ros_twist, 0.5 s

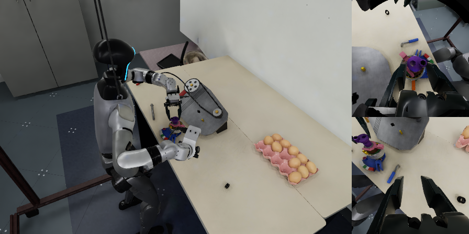R 241 -234 108, 56 52 -64, 67 -74 -2, 35. L 244 -23 89, -19 -75 -63, -97 24 0, 40. Camera -68 -805 863, 28 68 -67, 93 -38 0

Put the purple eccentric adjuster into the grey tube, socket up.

right_twist: {linear: {x: 0.000, y: 0.000, z: 0.000}, angular: {x: 0.00, y: 0.00, z: 0.00}}
right_gripper: {position: 0.036}
left_twist: {linear: {x: -0.001, y: 0.000, z: -0.022}, angular: {x: 0.00, y: 0.00, z: 0.00}}
left_gripper: {position: 0.000}
